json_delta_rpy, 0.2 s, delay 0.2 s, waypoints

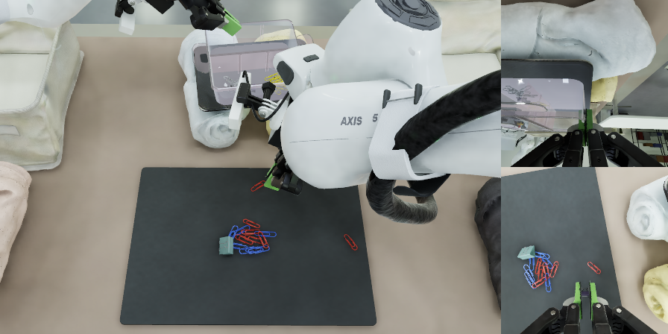R 419 -42 64, 6 34 -94, 99 -17 0, 12. L 670 28 136, 5 -63 -77, 99 12 -4, 3. Camera 1 0 701, 57 -1 -82, 0 -100 1

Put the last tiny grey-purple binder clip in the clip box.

{"right": {"position": {"x": 62.5, "y": 16.4, "z": 87.5}, "rotation": {"roll": -0.3, "pitch": 0.3, "yaw": 6.0}, "grip": 0.00}, "left": {"position": {"x": -0.4, "y": -0.2, "z": 0.2}, "rotation": {"roll": 0.0, "pitch": 0.1, "yaw": 0.1}, "grip": 0.00}}
